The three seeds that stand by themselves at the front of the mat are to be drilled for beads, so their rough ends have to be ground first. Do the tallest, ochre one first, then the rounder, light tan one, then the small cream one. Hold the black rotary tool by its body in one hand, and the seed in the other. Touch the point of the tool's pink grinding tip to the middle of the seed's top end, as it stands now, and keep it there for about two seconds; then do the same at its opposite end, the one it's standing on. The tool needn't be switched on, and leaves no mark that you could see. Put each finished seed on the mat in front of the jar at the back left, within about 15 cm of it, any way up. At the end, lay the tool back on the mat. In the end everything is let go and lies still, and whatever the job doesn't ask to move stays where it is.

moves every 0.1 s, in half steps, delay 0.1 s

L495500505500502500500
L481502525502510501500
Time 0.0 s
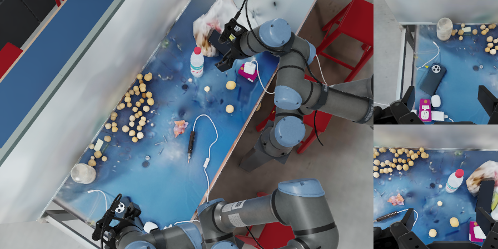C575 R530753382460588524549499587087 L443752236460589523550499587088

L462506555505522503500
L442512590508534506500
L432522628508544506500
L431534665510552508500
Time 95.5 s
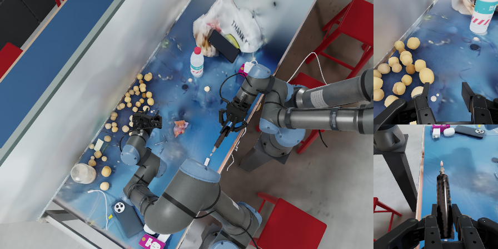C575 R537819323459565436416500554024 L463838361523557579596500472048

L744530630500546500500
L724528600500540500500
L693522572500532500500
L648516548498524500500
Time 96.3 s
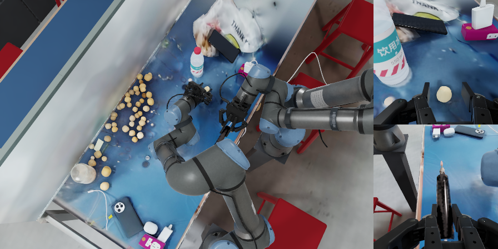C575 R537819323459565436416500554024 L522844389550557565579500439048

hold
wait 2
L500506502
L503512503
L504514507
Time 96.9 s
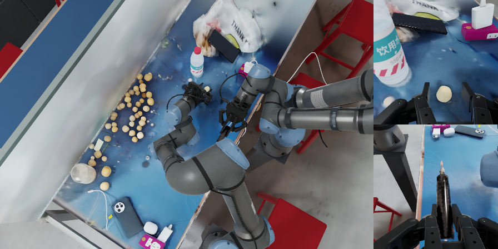C575 R537819323459565436416500554024 L522845389550557565580500439048

L506512507
L503510505
L503512503
L503510503
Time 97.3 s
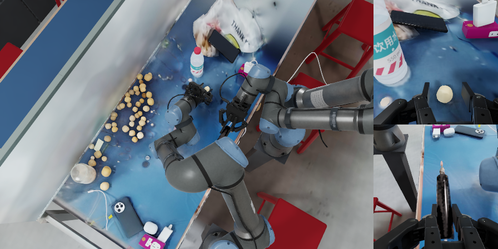C575 R537819323459565436416500554024 L522847390550557565580500439048

L503510505
L503508505
L503508505
L503504503
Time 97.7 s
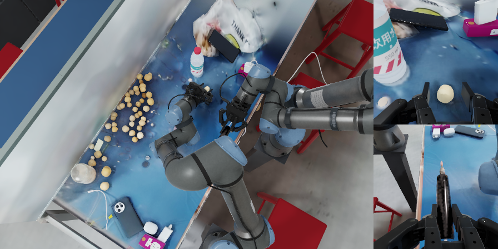C575 R537819323459565436416500554024 L523849390550557565580500439048

L502504501
L500504502
L503506503
L503506503
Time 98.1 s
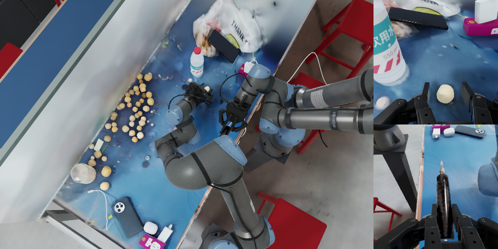C575 R537819323459565436416500554024 L523850391550557565580500439048

L503504503
L500504502
L501504504
L503506503
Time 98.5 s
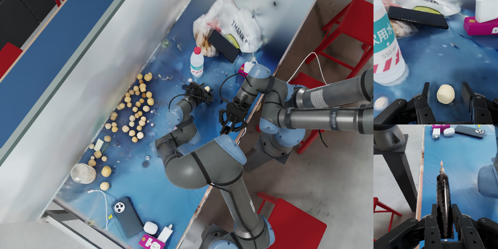C575 R537819323459565436416500554024 L523851391550557565580500439048

L503504503
L502504501
L500504502
L500504502
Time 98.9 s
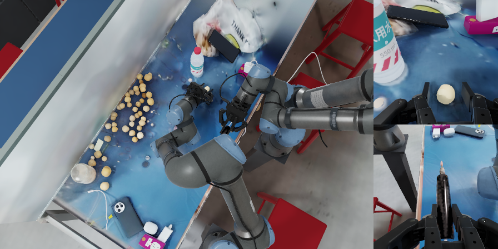C575 R537819323459565436416500554024 L524852391550557565580500439048

hold
hold
hold
hold
L500500500500500500460
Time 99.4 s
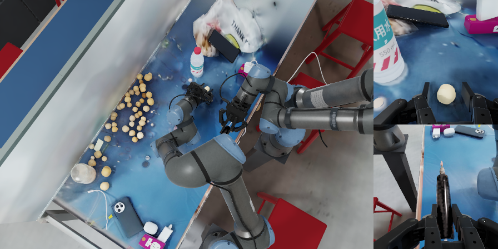C575 R537819323459565436416500554024 L524852391550557565580500439048

L500500500500500500460
L500500500500500500460
L500500500500500500469
L500500500500500500478
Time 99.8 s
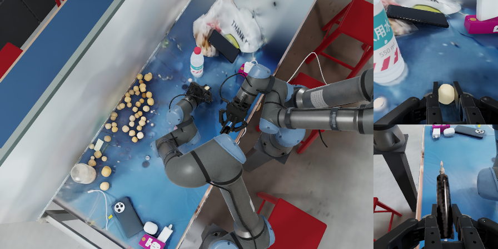C575 R537819323459565436416500554024 L524852391550557565580500439023

L500500500500500500478
L500500500500500500478
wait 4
L500490500
L500480500
L500470500497500505490
L500470498497498511490
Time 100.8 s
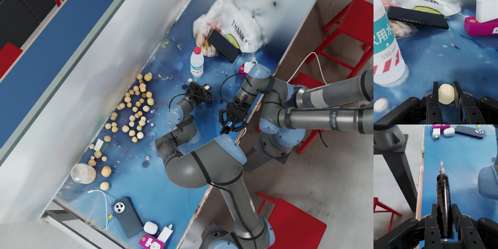C575 R537819323459565436416500554024 L524850392550557565580500439023

L497472495494494524490
L494476493491490531490
L492478492488490536490
L492480492488490536490
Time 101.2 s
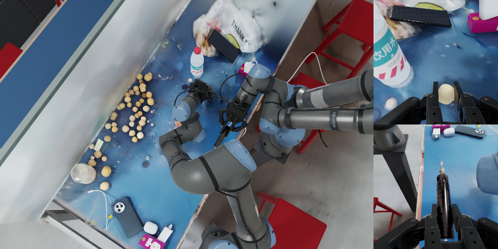C575 R537819323459565436416500554024 L523846391538567564581509442023

L495486495494494524490
L500492498497498511490
hold
hold
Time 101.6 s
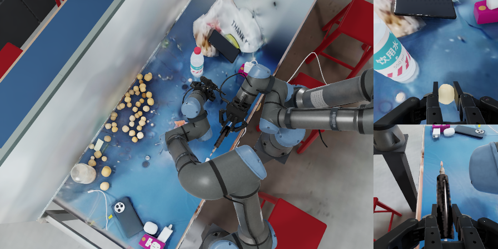C575 R537819323459565436416500554024 L522844390526574562581518445023

L500496500
L500496500
hold
hold
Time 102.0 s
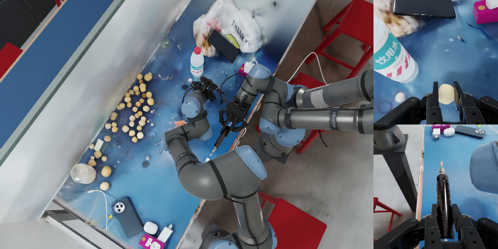C575 R537819323459565436416500554024 L522844390526574562581518444023

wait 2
L486500493501498504490
L446498472502496518490
L388492439503490536490
L335486398503486555490
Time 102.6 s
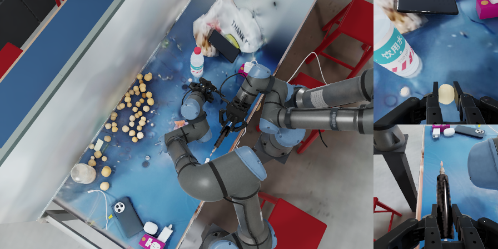C575 R537819323459565436416500554024 L516844387520575563581523446023

L303476359499482570490
L287466319493478580490
L291450285483474582490
L307442257476472580490
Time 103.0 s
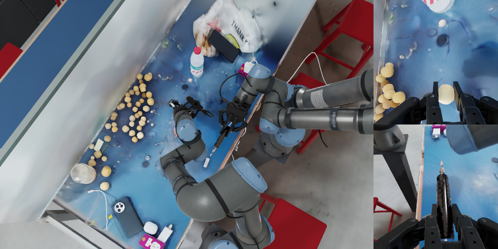C575 R537819323459565436416500554024 L482839360479576561569556454023

L339434245469470574490
L377436250466470564490
L416440275465472552490
L448452321472478538490
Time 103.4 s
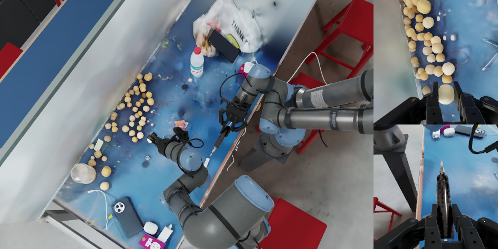C575 R537819323459565436416500554024 L454828316437567540548573452023

L472468385481486523490
L489486447492492510490
L497496486
hold
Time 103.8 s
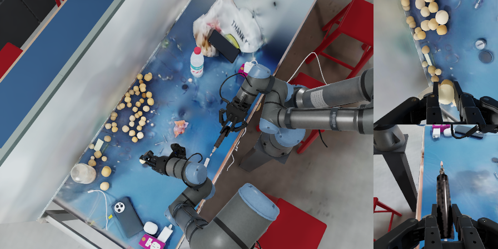C575 R537819323459565436416500554024 L449822296425561527542574447023

hold
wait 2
R492498500
R472496505501504498490
R442494508505508497490
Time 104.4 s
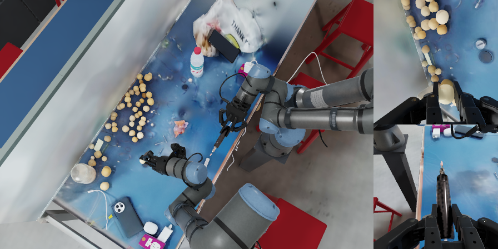C575 R536819323459565436416500554024 L449822296425561526542574448023

R410494512507512496490
R385496508508516498490
R363496505504520499490
R353500495502524500490
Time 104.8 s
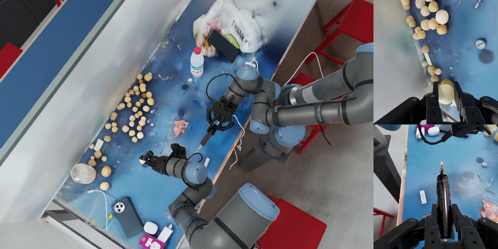C575 R520818325455568442420499561024 L449822296425561526542574448023

R348502486500524502490
R354506474497524503490
R365508469495524505490
R385510466493522504490
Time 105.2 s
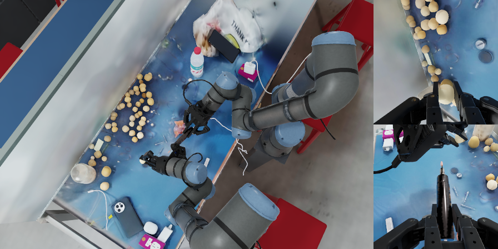C575 R493818322446567449431499572024 L449822296425561526542574448023

R412510470495516503490
R445506478495510503490
R477502491
R495500497
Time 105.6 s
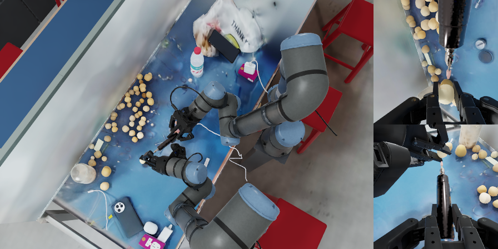C575 R478820317440564452438500578024 L449822296425561526542574448023

hold
hold
hold
hold
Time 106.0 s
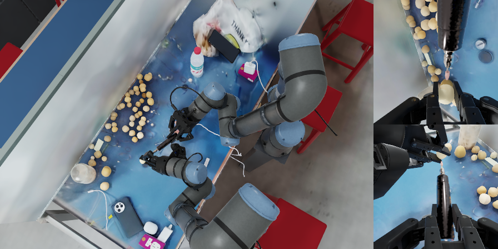C575 R478820317440564452438500579024 L449822296425561526542574448023

hold
hold
hold
hold
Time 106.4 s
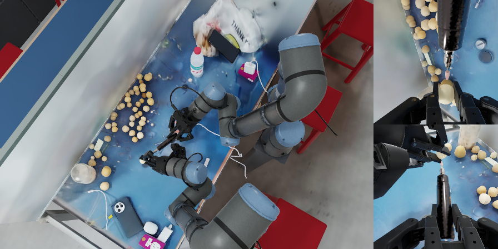C575 R478820317440564452438500579024 L449822296425561526542574448023

hold
hold
hold
hold
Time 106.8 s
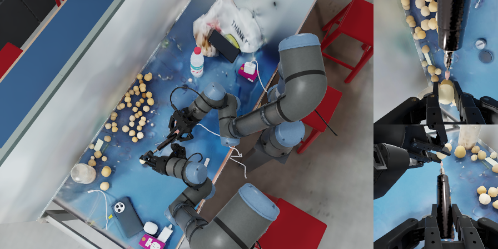C575 R478820317440564452438500579024 L449822296425561526542574448023

hold
hold
hold
hold
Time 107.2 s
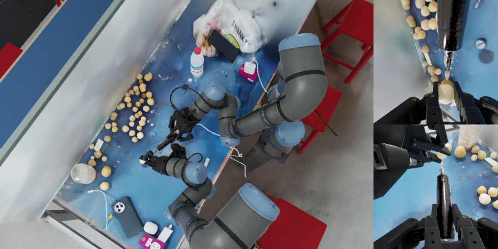C575 R478820317440564452438500579024 L449822296425561526542574448023

hold
R495500497
R492500494
R492500494
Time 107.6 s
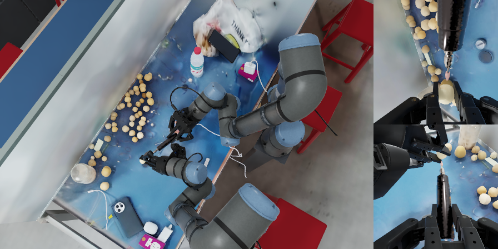C575 R478820317440564452438500579024 L449822296425561526542574448023

R492500494
R493500496
R490500494
R493502496
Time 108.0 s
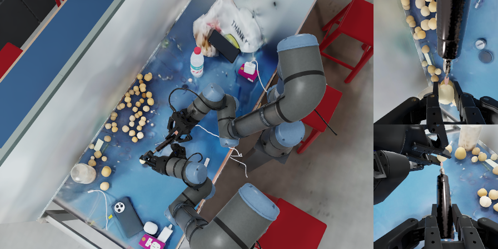C575 R477819316439564452438500579024 L449822296425561526542574448023

R493502496
R495502497
R495502497
R495502497
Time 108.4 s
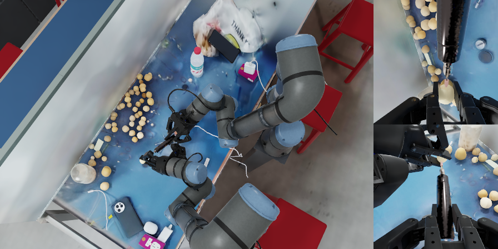C575 R476820315440564452438500579024 L449822296425561526542574448023

R493500496
R493500496
R493502498
R495504497
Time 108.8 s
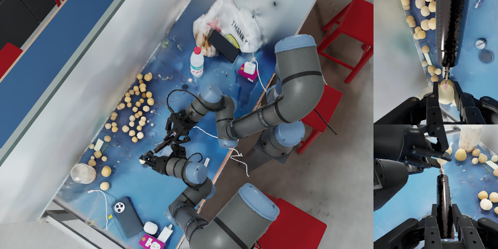C575 R475819314439564452438500579024 L449822296425561526542574448023

R495502497
R495502497
R493502498
R493502498
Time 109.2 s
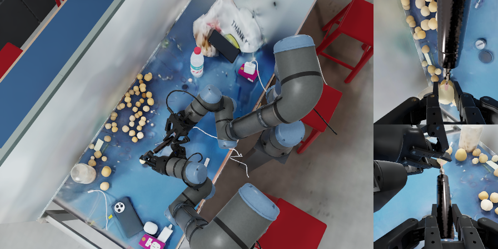C575 R474820314440564452438500579024 L449822296425561526542574448023

R496500499
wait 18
R500500502
R503500503
R505500505
R507500504
R508500506 L500500500503506497490
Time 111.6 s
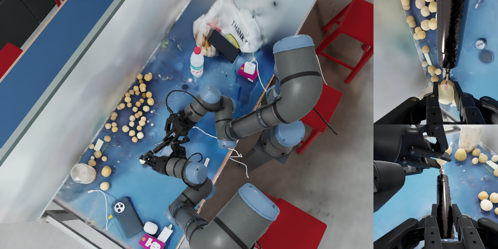C575 R474820314440564452438500579024 L449822296425561526542574448023

R508500506 L498500500505510495490
R508502506 L497500497511520487490
R508502506 L497500497514526482490
R508500506 L497498495517532477490
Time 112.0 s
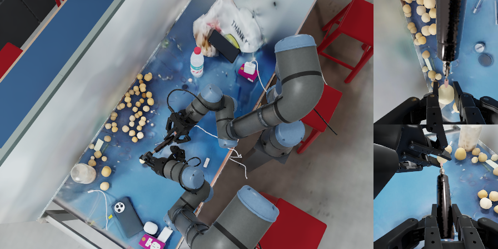C575 R475820315440564452438500579024 L449822296431563535542574447023

R508500506 L497498497518530479490
R507500502 L497498497511520487490
R505502503 L500500498511516487490
R505500503 L500500498509518487490
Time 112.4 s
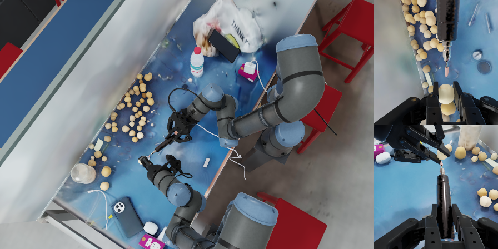C575 R476820316440564452438500579024 L448822296445566551542574448023

R505500505 L497498497511520485490
R505500505 L499500496511520487490
R505500505 L498498499511520487490
R505502505 L497498497513520486490
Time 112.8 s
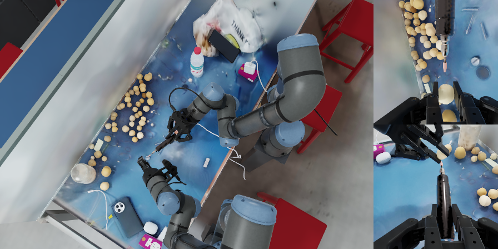C575 R477820316439564452438500579024 L448822296459567562542574448023

R505500505 L498498499511520485490
R505500505 L497498497511520485490
R507500502 L497496497511522487490
R507502502 L497496497513522486490
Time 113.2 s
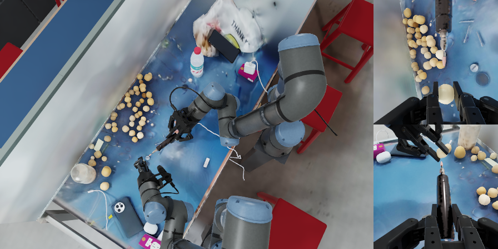C575 R478820317439564452438500579024 L448822295474565571542574447023

R505500505 L497498497513520486490
R505500505 L497498497511520485490
R503500503 L497498497512484456490
L498498499513450427490
